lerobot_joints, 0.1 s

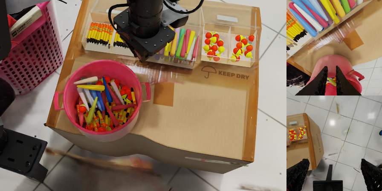R joints -14 78 99 -85 -5 -12, 273 -362 298, 45 -2 -89, -3 -100 1, 94. L joints -45 113 98 -80 3 -17, 245 55 106, -10 3 -99, -48 -88 2, 17. Camera -92 -57 720, 38 12 -92, 30 -95 0
{"right_j1.pos": -14.4, "right_j2.pos": 77.5, "right_j3.pos": 99.2, "right_j4.pos": -85.1, "right_j5.pos": -5.1, "right_j6.pos": -11.8, "right_grip.pos": 100, "left_j1.pos": -44.8, "left_j2.pos": 113.1, "left_j3.pos": 97.7, "left_j4.pos": -79.6, "left_j5.pos": 2.8, "left_j6.pos": -16.5, "left_grip.pos": 18}

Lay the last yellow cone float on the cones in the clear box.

{"right_j1.pos": -14.4, "right_j2.pos": 77.5, "right_j3.pos": 99.2, "right_j4.pos": -85.1, "right_j5.pos": -5.1, "right_j6.pos": -11.8, "right_grip.pos": 100, "left_j1.pos": -49.1, "left_j2.pos": 101.9, "left_j3.pos": 86.6, "left_j4.pos": -73.8, "left_j5.pos": -5.3, "left_j6.pos": -6.7, "left_grip.pos": 18}
